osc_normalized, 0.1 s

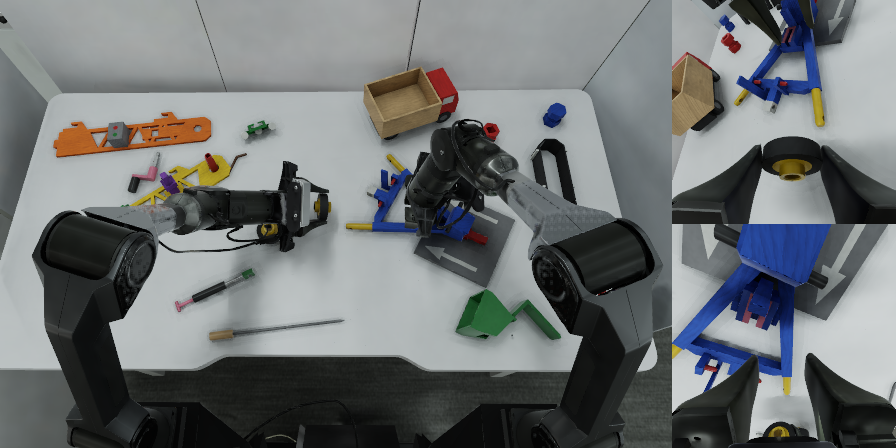R 363 -120 69, -1 18 -98, -100 7 2, 38. L 380 43 61, 30 -74 -60, -87 5 -49, 49. Camera 2 -3 847, 40 2 -92, 1 -100 -2

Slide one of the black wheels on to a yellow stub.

[0.000, 0.000, 0.000, 0.000, 0.000, 0.000, 0.24, -0.018, -0.016, 0.009, -0.025, 0.026, -0.015, 0.87]
